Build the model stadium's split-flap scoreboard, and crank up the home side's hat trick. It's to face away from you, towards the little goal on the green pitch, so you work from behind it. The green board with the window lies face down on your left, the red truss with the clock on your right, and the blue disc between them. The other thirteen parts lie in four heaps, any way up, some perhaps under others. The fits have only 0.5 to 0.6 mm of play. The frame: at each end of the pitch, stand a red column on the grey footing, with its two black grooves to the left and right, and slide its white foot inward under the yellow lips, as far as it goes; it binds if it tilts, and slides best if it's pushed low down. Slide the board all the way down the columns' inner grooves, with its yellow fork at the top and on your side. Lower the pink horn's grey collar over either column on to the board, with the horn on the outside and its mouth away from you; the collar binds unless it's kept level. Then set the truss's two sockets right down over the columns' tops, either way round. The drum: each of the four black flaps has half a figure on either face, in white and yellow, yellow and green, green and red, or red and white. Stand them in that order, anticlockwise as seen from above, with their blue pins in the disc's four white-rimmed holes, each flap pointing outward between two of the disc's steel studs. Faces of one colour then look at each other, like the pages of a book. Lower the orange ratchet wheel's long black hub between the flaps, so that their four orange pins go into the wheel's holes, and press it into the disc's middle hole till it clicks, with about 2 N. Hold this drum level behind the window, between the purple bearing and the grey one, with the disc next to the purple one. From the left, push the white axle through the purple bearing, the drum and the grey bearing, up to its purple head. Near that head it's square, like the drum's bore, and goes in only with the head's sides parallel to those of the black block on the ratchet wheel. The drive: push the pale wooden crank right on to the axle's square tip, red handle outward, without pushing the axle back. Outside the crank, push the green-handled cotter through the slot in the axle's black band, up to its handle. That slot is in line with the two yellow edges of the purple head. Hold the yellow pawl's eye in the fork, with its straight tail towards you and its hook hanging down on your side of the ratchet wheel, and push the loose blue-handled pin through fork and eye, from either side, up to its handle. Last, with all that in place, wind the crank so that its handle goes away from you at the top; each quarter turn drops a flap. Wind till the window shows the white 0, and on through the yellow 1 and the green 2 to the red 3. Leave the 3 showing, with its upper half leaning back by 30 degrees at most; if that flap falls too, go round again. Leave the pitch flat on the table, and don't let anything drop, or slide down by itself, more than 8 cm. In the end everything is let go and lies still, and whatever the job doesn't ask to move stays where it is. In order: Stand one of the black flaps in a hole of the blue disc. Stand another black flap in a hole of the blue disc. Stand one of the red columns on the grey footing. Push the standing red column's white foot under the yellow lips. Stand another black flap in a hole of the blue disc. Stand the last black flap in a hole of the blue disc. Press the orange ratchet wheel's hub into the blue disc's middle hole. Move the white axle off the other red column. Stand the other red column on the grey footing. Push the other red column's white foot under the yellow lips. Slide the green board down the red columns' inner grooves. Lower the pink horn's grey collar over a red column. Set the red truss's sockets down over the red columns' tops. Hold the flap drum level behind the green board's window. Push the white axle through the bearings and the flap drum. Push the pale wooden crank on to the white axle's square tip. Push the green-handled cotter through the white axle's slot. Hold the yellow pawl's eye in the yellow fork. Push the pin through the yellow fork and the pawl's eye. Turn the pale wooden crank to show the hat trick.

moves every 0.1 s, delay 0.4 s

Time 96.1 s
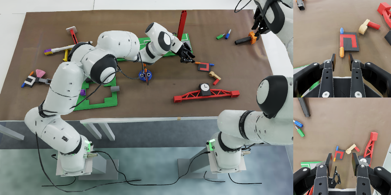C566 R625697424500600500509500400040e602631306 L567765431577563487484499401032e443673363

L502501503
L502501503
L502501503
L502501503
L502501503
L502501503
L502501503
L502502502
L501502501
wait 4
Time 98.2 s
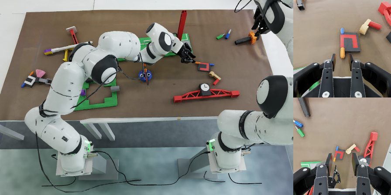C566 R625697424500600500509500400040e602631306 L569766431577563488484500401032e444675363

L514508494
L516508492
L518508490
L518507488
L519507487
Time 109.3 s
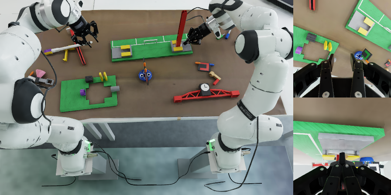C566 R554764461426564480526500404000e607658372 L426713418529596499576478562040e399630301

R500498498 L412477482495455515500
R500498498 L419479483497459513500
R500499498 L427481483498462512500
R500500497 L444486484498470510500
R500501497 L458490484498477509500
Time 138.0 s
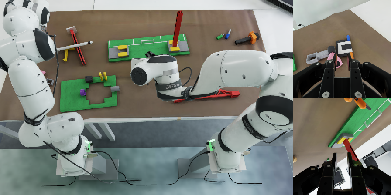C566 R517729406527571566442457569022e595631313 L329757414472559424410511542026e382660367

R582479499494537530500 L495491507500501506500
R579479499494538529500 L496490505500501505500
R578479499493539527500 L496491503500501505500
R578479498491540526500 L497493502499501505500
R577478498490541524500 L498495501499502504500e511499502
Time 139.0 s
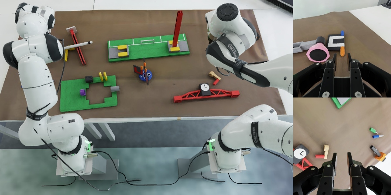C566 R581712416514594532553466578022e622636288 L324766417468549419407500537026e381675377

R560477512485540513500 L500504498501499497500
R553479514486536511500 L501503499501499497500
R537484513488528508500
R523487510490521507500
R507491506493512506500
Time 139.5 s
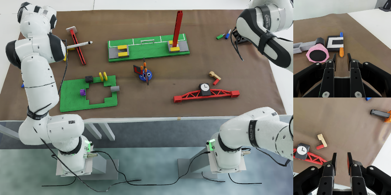C566 R612702418506599514591489540022e620635290 L324766418466548419408499538026e384675378

R497493502496506505500 Le505499500
R492494499497503505500 Le505499500
R489495497498502505500
R489495496499501505500 L500498500
R489495497499501505500
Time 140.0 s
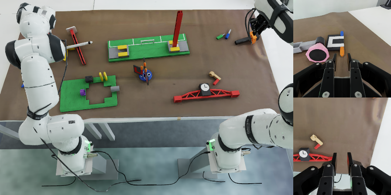C566 R627698423504600502599496511022e616632302 L324767417468549419407501537026e383675378

R492496497499500504500
R495497498
R497498499
hold
hold
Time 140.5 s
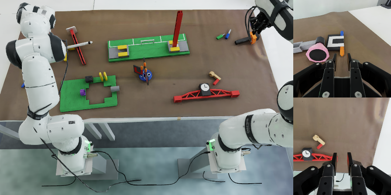C566 R626697423501600500600499509022e615632304 L324767418468549419407501537026e384675378

hold
hold
hold
hold
hold
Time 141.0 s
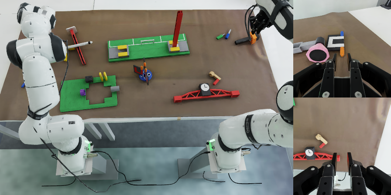C566 R625696423499600500600501509022e615632303 L324767417468549419407500537026e384675378

hold
L499500498
L498501495
L496504490
L494505485
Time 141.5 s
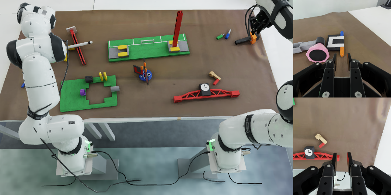C566 R625697423499600500600501510022e614631304 L324767417468549419407500537026e384675378

L495503486
L495502486
L496500487
L496500488
L496500489501499502500e504490495
L496500489e505491496
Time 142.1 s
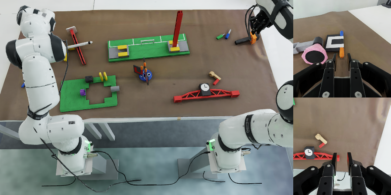C566 R625697423499600500600501510022e614631304 L322769414468549419407501538026e384675377

L496501490
L499500492
L501500494
L502499495
L502497496
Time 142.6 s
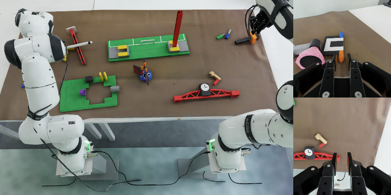C566 R625697423499600500600501510022e614631304 L320771411468549419407501537026e384673376

L502497497
L502497498
L502497499
L502497499
L502497499
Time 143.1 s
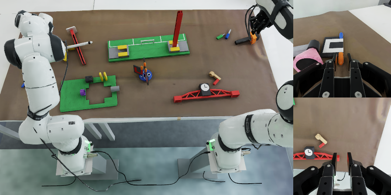C566 R625697423499600500600501510022e614631304 L320772409468548419407501537026e385672376

L502498499
hold
hold
hold
hold
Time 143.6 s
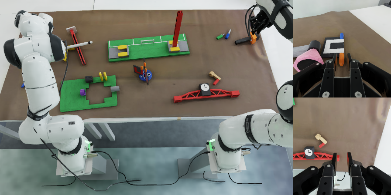C566 R625697423499600500600501510022e614631304 L320771409468549419407500537026e385672376

hold
L499500501500501500474
L499500501500501500474
L499500501500500500475
L499500500500500500489
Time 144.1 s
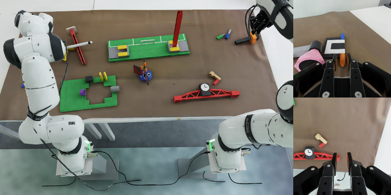C566 R625697423499600500600501510022e614631304 L321771408468549419407500537026e385671375

L499500500500500500489
L499500500500500500489
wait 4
L500497500
L500494500
L500483500
L500473500
L505457501500502497490
L511444501500504493490
L523435503501509486490
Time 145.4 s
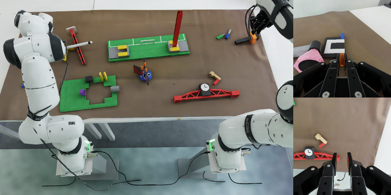C566 R625697423499600500600501510022e614631304 L320771409468549419407499537011e385670375

L534431505502513481490
L548430506504517474490
L559432506506520470490
L566434506507524467490
L567436505507527466490
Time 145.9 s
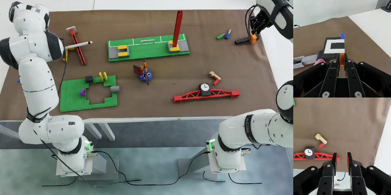C566 R625697423499600500600501510022e614631304 L323756411468554422409504540011e387662370

L568440503507530466490
L567443503508532467490
L566448502508534469490
L565451503508536471490
L564456504509538473490
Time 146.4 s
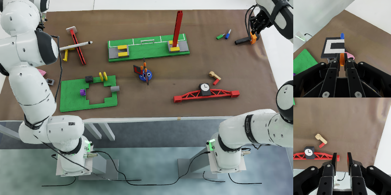C566 R625697423499600500600501510022e614631304 L343731418471572437430529565011e392645353

L564459504509539475490
L563463504509541477490
L563466503509542479490
L562469502508543481490
L562472501508544483490
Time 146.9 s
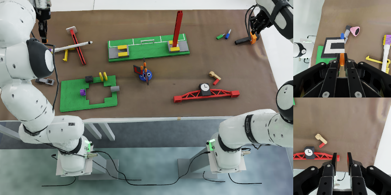C566 R625697423499600500600501510022e614631304 L367712421479588458478538590011e397635335

L561475500508545486490
L560477499508545488490
L560480498507546490490
L559483497507546491490
L559486496506547493490
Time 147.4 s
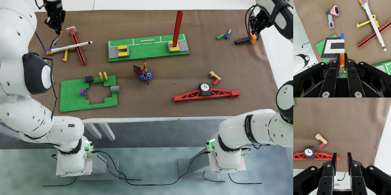C566 R625697423499600500600501510022e614631304 L390700425485597479536525590011e400631321

L558488496506547495490
L557491495506547497490
L557493494506548498490
L556496493505548500490
L556497492504548501490
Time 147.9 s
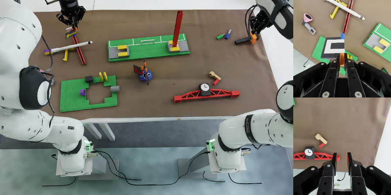C566 R625697423499600500600501510022e614631304 L412693426489599496582512556011e401630312

L554500492504547503490
L553502492504547505490
L551504492504547507490
L549506492504548509490
L547507492504548510490
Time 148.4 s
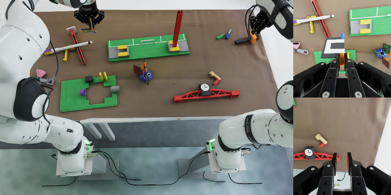C566 R625697423499600500600501510022e614631304 L433692425491599508600509500011e402630306

L547509492504547512490
L547512493504547513490
L548514494503547514490
L548518495502546515490
L549520496501546516490
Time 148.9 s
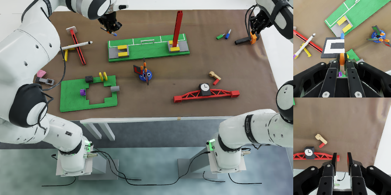C566 R625697423499600500600501510022e614631304 L454696422492598516582516445011e402630305

L550523497500545518490
L551525497499545519490
L551527497498545520490
L552528497498544520490
L552528498497543521490
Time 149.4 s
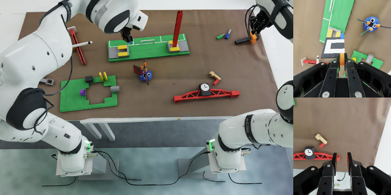C566 R625697423499600500600501510022e614631304 L471702417488596525534527410011e404630306

L553528498496543522490
L553529497495542523490
L553531497494540524490
L545532497494535523490
L537533497494530521490
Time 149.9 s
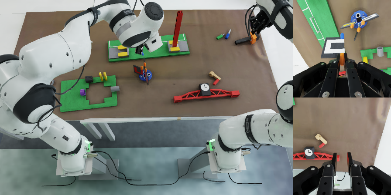C566 R625697423499600500600501510022e614631304 L487714412480593531475525407011e411631313

L523533498495521516490
L511533498497515512490
L500528500498508507490
L494525500500505504490
L494518501500503502490
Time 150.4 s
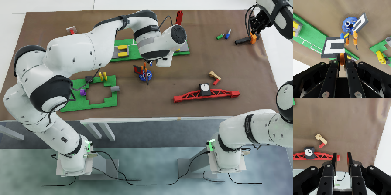C566 R625697423499600500600501510022e614631304 L501727408471589536431507428011e420635323

L495513502
L497505505
L500500506
L501497507
L502495507
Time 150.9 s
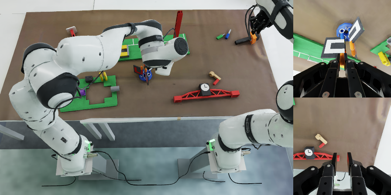C566 R625697423499600500600501510022e614631304 L500739405467588535425498434011e423636326

L502495507
L502495507
L502496506
L502496504
L503497502
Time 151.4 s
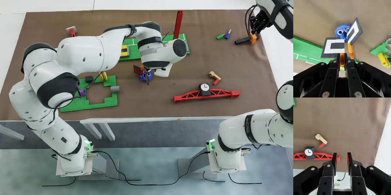C566 R625697423499600500600501510022e614631304 L499740404467588535424498435011e423636326

L503498501
L502499500
hold
hold
hold
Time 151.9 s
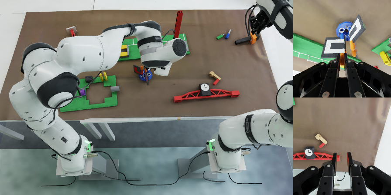C566 R625697423499600500600501510022e614631304 L499739406468587536424499435011e423636327

hold
L499503500
L499506500
L499508500
L499511500
L498514500
L499513500
L499513500
L500512500
L501510500
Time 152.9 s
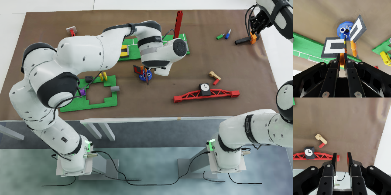C566 R625697423499600500600501510022e614631304 L500740406468587537424499435011e423637327

L501508500
L501507500
L501507500
L501507500
L501506500
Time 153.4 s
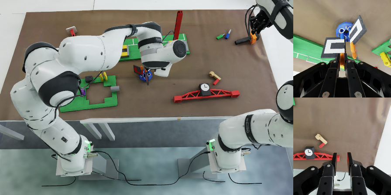C566 R625697423499600500600501510022e614631304 L499742406467587536425499434011e424637328

L500504500
L500502500
hold
hold
hold
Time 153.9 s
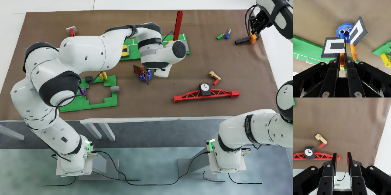C566 R625697423499600500600501510022e614631304 L499743406467587536424499435011e424637328

hold
L500500500
L500501500
L500503500
L500504500
L500505500
L500504500
L500503500
L500503500
L500502500
